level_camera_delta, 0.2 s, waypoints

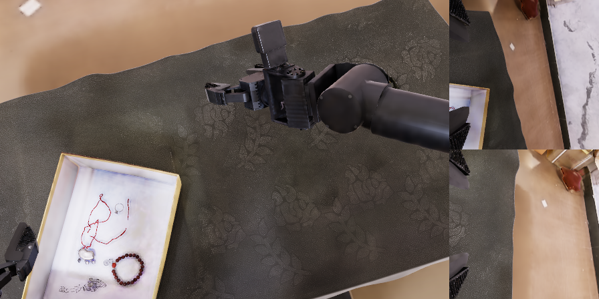R 5 1031 428, -49 73 47, 85 28 45, 82. L -368 868 116, -2 58 81, 100 4 0, 82. Camera 1165, 0 97 26, 100 0 0

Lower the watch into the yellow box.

R660540540508476477501
